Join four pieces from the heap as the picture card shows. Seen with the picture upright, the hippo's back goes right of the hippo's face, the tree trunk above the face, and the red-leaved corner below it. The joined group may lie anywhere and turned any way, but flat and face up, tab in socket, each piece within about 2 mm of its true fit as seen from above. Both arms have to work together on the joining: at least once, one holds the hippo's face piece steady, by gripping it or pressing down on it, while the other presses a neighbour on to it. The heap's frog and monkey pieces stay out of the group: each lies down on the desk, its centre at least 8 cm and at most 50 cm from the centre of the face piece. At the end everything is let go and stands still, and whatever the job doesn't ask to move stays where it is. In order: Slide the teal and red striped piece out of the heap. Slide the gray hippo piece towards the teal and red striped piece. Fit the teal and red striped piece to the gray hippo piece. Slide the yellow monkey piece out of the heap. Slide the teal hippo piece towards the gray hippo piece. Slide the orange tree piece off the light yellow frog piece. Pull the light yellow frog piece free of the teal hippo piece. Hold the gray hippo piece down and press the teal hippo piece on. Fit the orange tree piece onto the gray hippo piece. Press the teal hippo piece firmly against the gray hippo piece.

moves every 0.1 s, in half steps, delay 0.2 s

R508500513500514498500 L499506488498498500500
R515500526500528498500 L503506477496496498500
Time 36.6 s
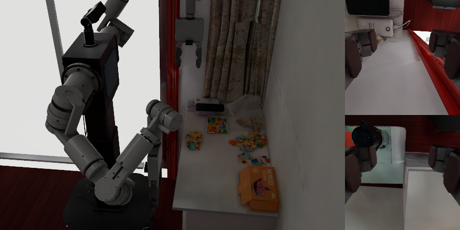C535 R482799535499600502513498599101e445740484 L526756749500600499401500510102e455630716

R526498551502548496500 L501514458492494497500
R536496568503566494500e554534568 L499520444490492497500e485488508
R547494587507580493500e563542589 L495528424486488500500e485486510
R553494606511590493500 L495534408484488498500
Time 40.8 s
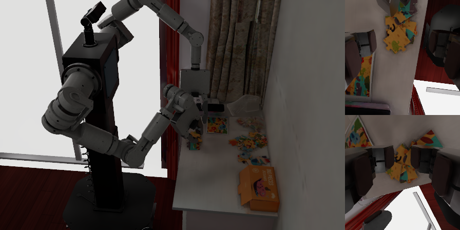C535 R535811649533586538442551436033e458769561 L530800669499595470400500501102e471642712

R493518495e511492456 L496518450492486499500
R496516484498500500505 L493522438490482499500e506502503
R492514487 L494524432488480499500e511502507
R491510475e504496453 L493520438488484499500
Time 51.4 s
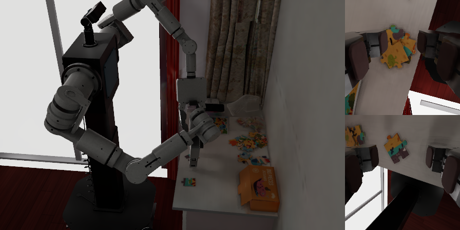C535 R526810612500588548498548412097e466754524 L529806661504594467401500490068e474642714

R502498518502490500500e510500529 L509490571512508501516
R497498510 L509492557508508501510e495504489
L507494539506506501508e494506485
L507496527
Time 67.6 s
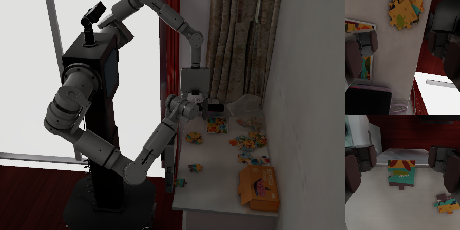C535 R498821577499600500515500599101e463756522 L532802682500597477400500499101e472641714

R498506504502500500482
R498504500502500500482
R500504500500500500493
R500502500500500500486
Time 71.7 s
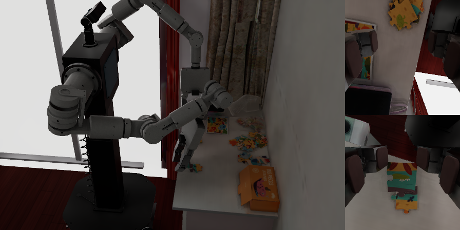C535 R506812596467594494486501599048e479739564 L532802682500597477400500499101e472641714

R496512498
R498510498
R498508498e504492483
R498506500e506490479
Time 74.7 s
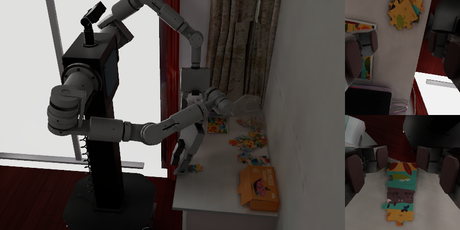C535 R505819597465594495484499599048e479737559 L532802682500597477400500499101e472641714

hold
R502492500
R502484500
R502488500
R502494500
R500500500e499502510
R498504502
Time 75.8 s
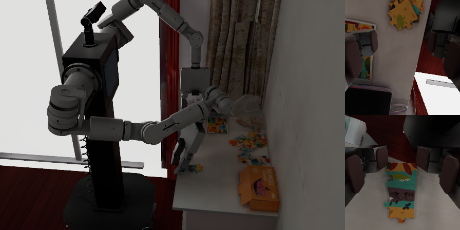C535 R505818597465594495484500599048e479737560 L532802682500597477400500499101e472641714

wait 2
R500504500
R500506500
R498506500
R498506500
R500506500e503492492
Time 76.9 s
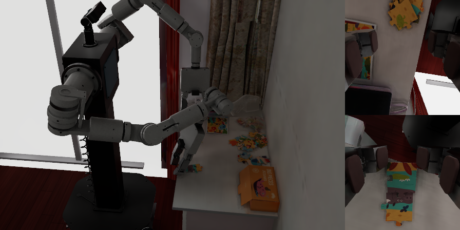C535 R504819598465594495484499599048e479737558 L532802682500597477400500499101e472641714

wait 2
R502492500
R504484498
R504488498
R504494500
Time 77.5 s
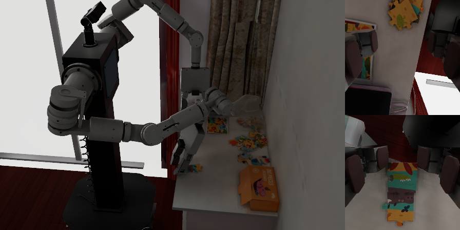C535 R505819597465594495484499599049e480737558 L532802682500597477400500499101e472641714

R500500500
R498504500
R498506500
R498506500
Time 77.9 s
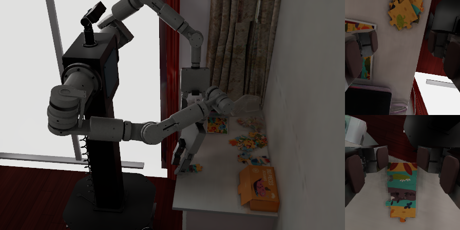C535 R505818596465594495484500599048e480737559 L532802682500597477400500499101e472641714

hold
hold
hold
hold
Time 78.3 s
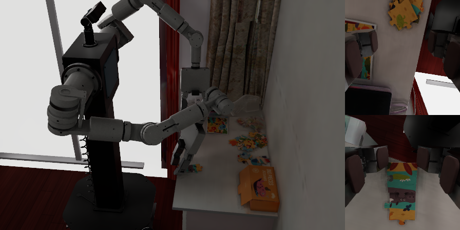C535 R505819596465594495484499599048e479738559 L532802682500597477400500499101e472641714

R502492502
R503484506
R502490504
R498502504
R498506500
R498506500
R498504500
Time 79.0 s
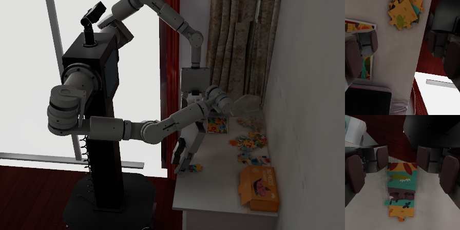C535 R505817597465594495484499599048e480737560 L532802682500597477400500499101e472641714

hold
Re503492496
Re503492496
R502502496
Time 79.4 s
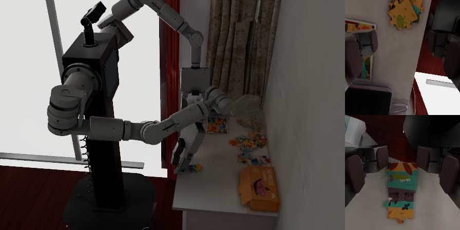C535 R505818597465594495484499599048e479738560 L532802682500597477400500499101e472641714

hold
hold
hold
hold
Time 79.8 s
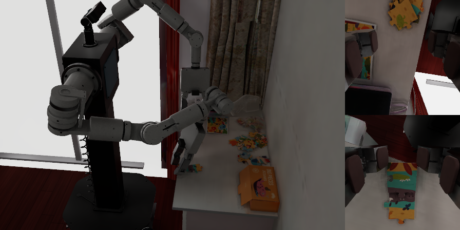C535 R505818597465594495484499599048e479737560 L532802682500597477400500499101e472641714

hold
R498502500
R498504500
R498506498
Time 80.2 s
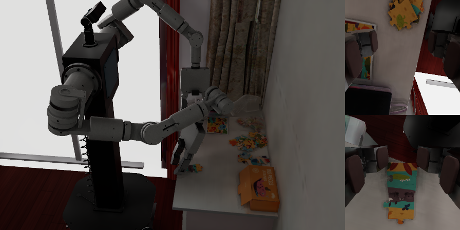C535 R505818597465594495483499599048e479737559 L532802682500597477400500499101e472641714

R498506498
R498506500e503492492
R500506500e503490492
R501504494
hold
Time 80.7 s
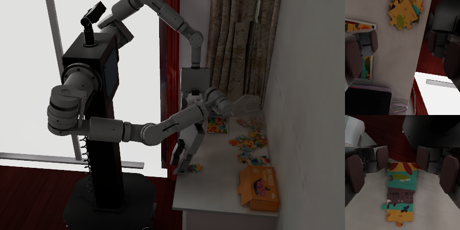C535 R504819597465594495484499599048e479737558 L532802682500597477400500499101e472641714

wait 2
R502492500
R502484500
R504488500
R504494502
R500498502
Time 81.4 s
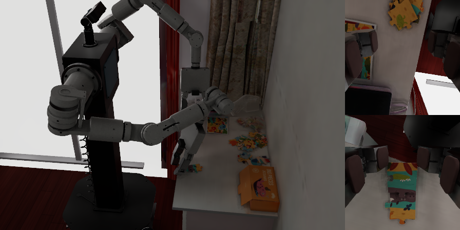C535 R505818596465594495484500599048e480737558 L532802682500597477400500499101e472641714

R496504502
R496506500
R498506500
hold
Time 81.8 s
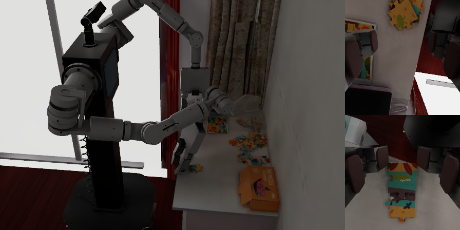C535 R505818596465594495484499599048e480737559 L532802682500597477400500499101e472641714

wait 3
R498502500
R496504502
R496506500
R498506500
R498506500e503492492
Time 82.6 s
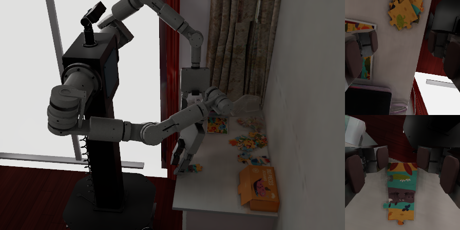C535 R504819597465594495483499599048e479738559 L532802682500597477400500499101e472641714

R498506500e505490491
R502504496
R502500498
R502502496
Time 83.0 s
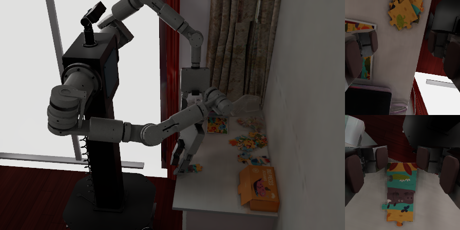C535 R504819597465594495484499599048e479738558 L532802682500597477400500499101e472641714

hold
hold
hold
R500500498498500500510
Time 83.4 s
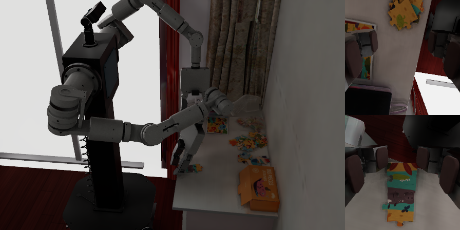C535 R504820597465594495484499599048e479737558 L532802682500597477400500499101e472641714

R500498500498500500510
R500498500500500500514
R500500500500500500510
R500498500500500500516
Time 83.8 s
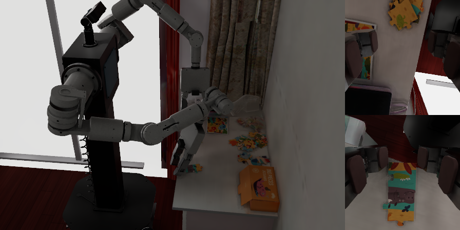C535 R504819597465594495484500599059e480737559 L532802682500597477400500499101e472641714

R500496500500500500514e503490492
R500494500500500500524e503492494
R499494494498500500518
R500488500500500500516
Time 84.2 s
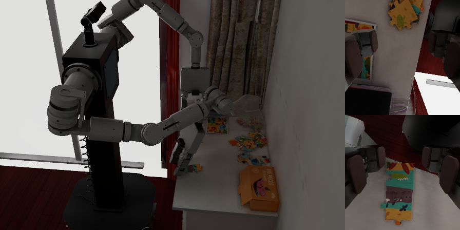C535 R504819598465594495483499599080e480736558 L532802682500597477400500499101e472641714

R500482500500500500509
R498480504
R499480506
R501488506
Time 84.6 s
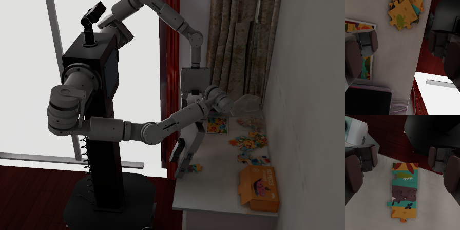C535 R505816596465594494484500599101e480737559 L532802682500597477400500499101e472641714

R499496506
hold
hold
hold
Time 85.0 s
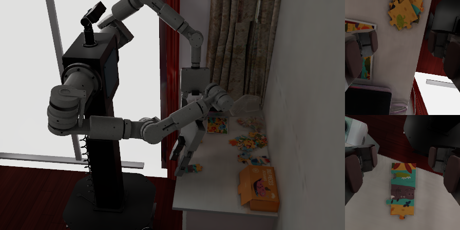C535 R505814596465594495484500599101e479738562 L532802682500597477400500499101e472641714

hold
R508502503501500494489
R515504504503500488489
R515504504502500486494
R514506502503500488488e496514468
R517506504503500488488e497508462
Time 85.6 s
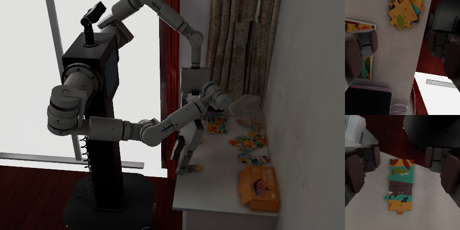C535 R506815598471596496483499599085e478741561 L532802682500597477400500499101e472641714

R518506496500500486493
R518506500502500484500
R517506504502500486488
R515508504502500486481e492512471
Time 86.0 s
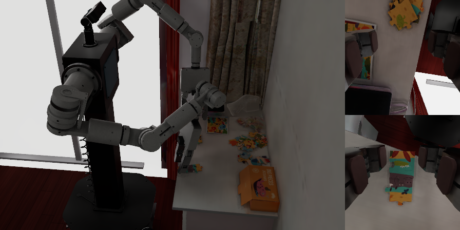C535 R510815598481598497483499599066e477744555 L532802682500597477400500499101e472641714

R515506504502500486500e494510466
R516506498502500486496
R516506502502500486488
R512508501503500490506
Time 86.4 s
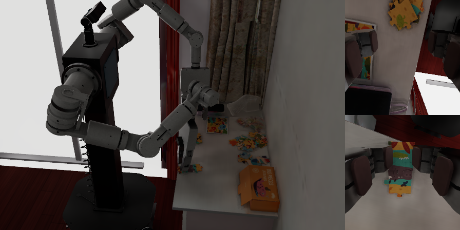C535 R513817600491600500483499599031e475747550 L532802682500597477400500499101e472641714

R510508501503500492492
R504510500
R498512498
R496510498e501498490
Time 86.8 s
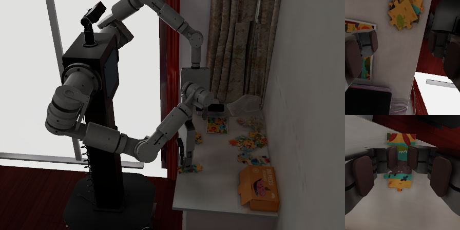C535 R516818600499600502483498599026e473751547 L532802682500597477400500499101e472641714

R498508498e501496488
R500508496
R498508500
R498506500
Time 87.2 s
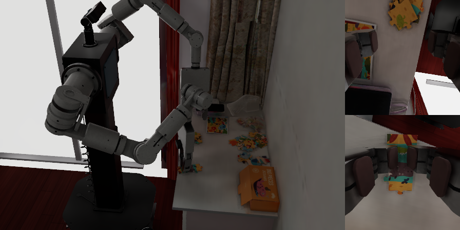C535 R516820599499600501483498599026e472752546 L532802682500597477400500499101e472641714

R500504498
R500504498
R500502496
R500502496
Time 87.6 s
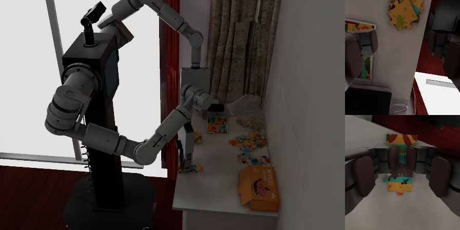C535 R515821600499600502483498599024e472752545 L532802682500597477400500499101e472641714

hold
R498502500
R498500502
R498500502e503492496
R500502504
R504502498
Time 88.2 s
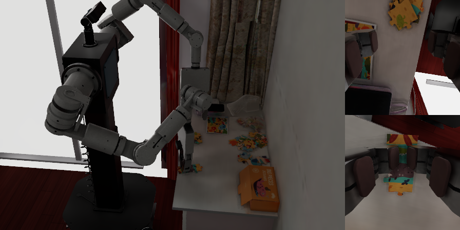C535 R515821600500600502483498599024e472752545 L532802682500597477400500499101e472641714

R506500497
hold
hold
hold
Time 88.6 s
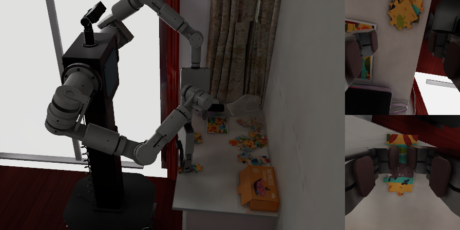C535 R515821600499600502484498599024e472751544 L532802682500597477400500499101e472641714

hold
R500498500
R500494500
R498488498498500500515
R494486499498500500515
R492486499500500500524
R490486499500500500520
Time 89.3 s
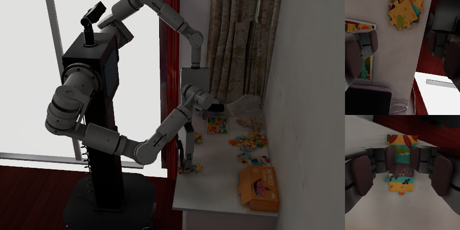C535 R515820599499600501484499599039e473751544 L532802682500597477400500499101e472641714

R490488499500500500520
R490490497500500500512
R490492497500500500519
R490492499500500498516
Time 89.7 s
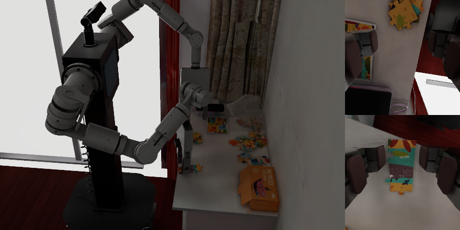C535 R513817599499600500483499599072e473750544 L532802682500597477400500499101e472641714

R490492499500500500515
R492494499500500500509
R496496498500500500507
R496498498500500500505
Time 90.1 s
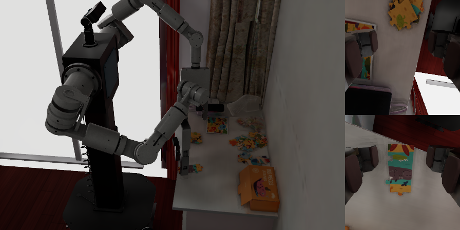C535 R511816599500600501483499599097e473750544 L532802682500597477400500499101e472641714

hold
hold
hold
hold
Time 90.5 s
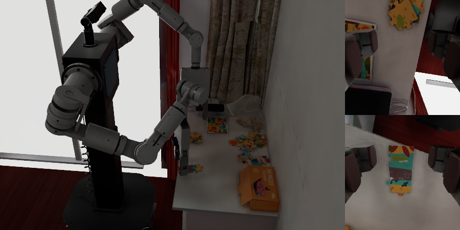C535 R511815598500600500483499599101e473750544 L532802682500597477400500499101e472641714

R494488499
R490478497
R497478508504502498500
R505484522508506497500
R515490541512512497500
R525494557516516496500
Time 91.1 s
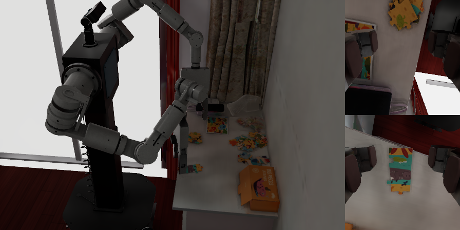C535 R510812599500600502485498599101e473750544 L532802682500597477400500499101e472641714

R536494580522520495500
R542492596526524497500
R545492603530524496500
R545492605530524496500
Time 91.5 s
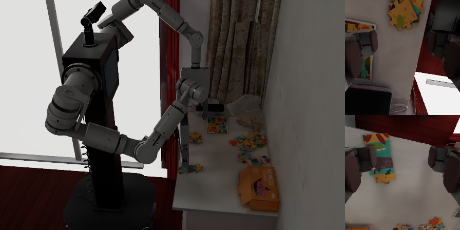C535 R516810613505599515498485599101e472752547 L532802682500597477400500499101e472641714

R545492603530526500500
R545492603530524500500
R537494588526520501500
R529496573523516503500
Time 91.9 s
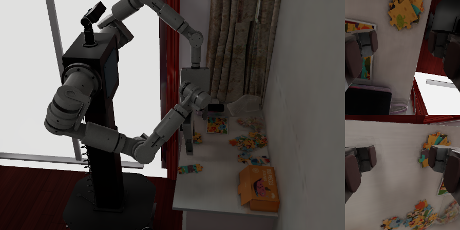C535 R526808635511593535516463592101e470756552 L532802682500597477400500499101e472641714

R520498550514512502500e496504498
R512498531508508501500e501498490
R507502511
hold
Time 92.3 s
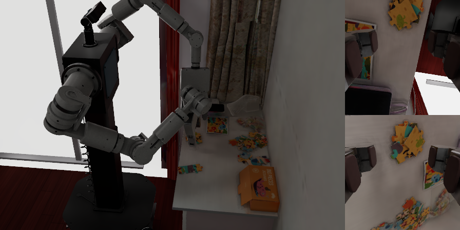C535 R532807649515587547527451583101e468759555 L532802682500597477400500499101e472641714

hold
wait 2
L500504498500500500496
L499508494
L499514488498502500491
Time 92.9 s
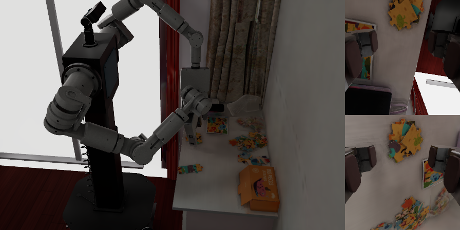C535 R533807650515587547527450582101e468759555 L532802682500597477400500499096e472641714

L498518486496502500487
L498524480496500500483
L497530476496500500482e512520486
L495532476496502500480e515522488
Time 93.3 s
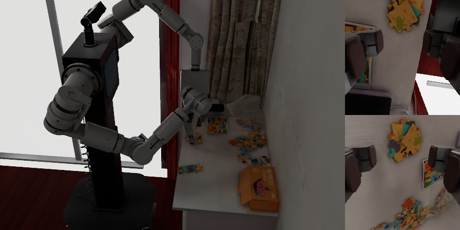C535 R533807650515587547527450582101e468759555 L531806680500597476400500500073e474643714

L497530478496502500481
L498526480496502500505
L498522484496500500487
L498522486496500500496
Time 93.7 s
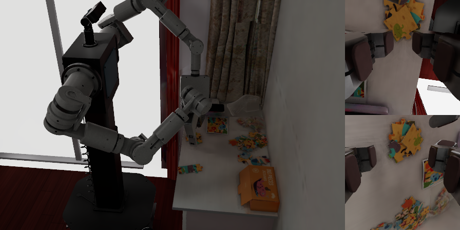C535 R533807650515587547527450582101e468759555 L531812675499596473400500501034e477646712

L498526486498502500494
L499526490
L499522494
L500514496500500500505
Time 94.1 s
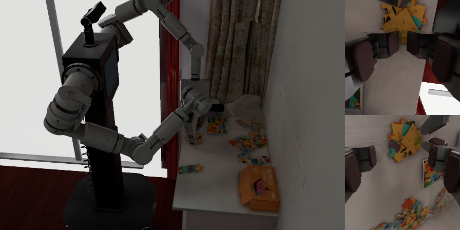C535 R533807650515587547527450582101e468759555 L531816672499596471400500501019e480649713

L500508498
L500508498
L500508498
L500506500
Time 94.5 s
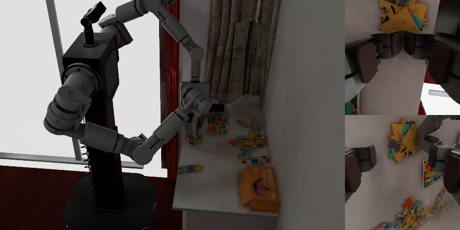C535 R533807650515587547527450582101e468759555 L531819671499596471400500501019e481651712

L500506500
L500504500
hold
hold
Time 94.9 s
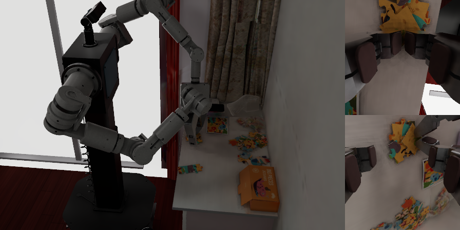C535 R533807650515587547527450582101e468759555 L531820671499596471400500502020e482652712

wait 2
R500500502502500500493
R502502504506500499493 L500500498
R505508505508500497489 L500502500
R507510507510500497483
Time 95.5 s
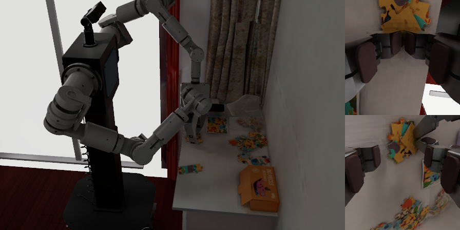C535 R533807650515586548527450582092e467760554 L531820671500596471400500502020e482652712

R509512511514500496480e480524468
R511514511516500496485e476526465
R511518509514500496489
R510516515514500496478
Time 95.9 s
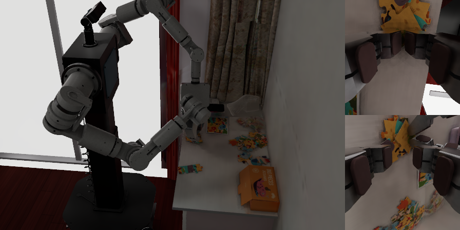C535 R535809653518581556526442577054e463764551 L531820671500596471400500502020e482652712

R511522527510500497496
R513526539506500499487
R507524527e500498500
R501524512500500500505e501498488
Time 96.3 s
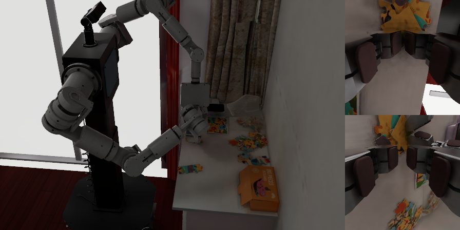C535 R538813657520576562524435572023e459769548 L531820671500596471400500502020e482652712

R499522494
R497516490
R500512484
R504510479
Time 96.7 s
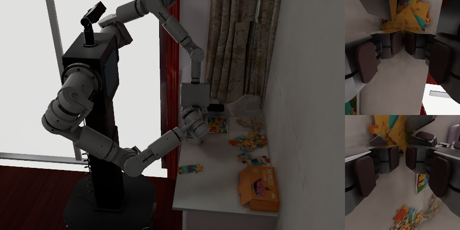C535 R538817659520575563524434572025e458770548 L531820671500596471400500502020e482652712

R516506462
R526504445e505490461
R534502431e507486455
R537502423
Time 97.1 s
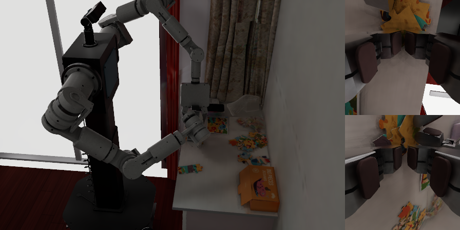C535 R540818654519575563524434571025e458770544 L531820671500596471400500502020e482652712

R537502423
R537502423
R537500425
R536500429
